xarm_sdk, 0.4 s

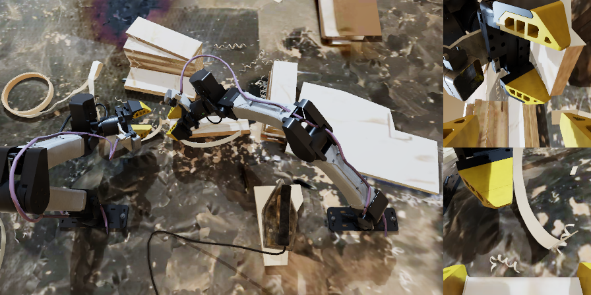R 278 180 67, -27 86 -44, 92 9 -38, 80. L 273 245 113, 35 -89 -28, -42 11 -90, 60. Camera -179 6 962, 39 1 -92, 1 -100 -1
right.set_servo_cartesian([277.9, 180.3, 67.0, -138.9, -54.4, 60.2])
right.set_gripper_position(721)
left.set_servo_cartesian([272.8, 244.6, 113.1, -107.2, -19.8, -152.4])
left.set_gripper_position(539)

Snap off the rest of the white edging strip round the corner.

right.set_servo_cartesian([284.3, 184.1, 97.1, -135.2, -57.3, 56.5])
right.set_gripper_position(355)
left.set_servo_cartesian([271.7, 239.4, 129.5, -104.0, -17.3, -155.9])
left.set_gripper_position(540)
